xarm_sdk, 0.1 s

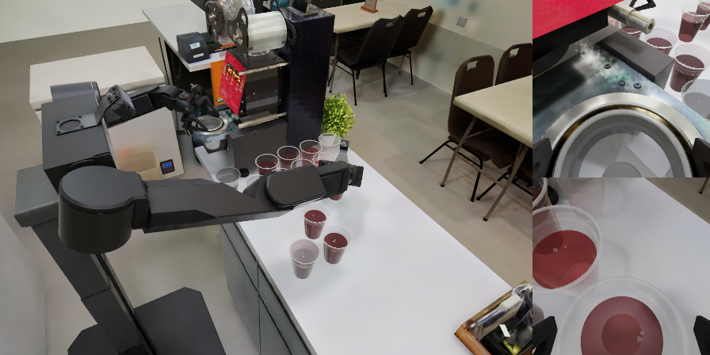R 709 -29 106, 51 54 -67, 73 -68 1, 99. L 386 339 211, 62 -64 -46, -71 -70 0, 98. Camera 69 -706 882, 35 66 -66, 89 -46 0
right.set_servo_cartesian([709.2, -29.0, 106.4, 179.2, -48.0, 47.9])
right.set_gripper_position(841)
left.set_servo_cartesian([385.9, 338.5, 210.8, 179.5, -62.9, -45.1])
left.set_gripper_position(835)

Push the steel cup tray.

right.set_servo_cartesian([706.7, -28.3, 103.8, 179.4, -47.9, 48.2])
right.set_gripper_position(848)
left.set_gripper_position(850)
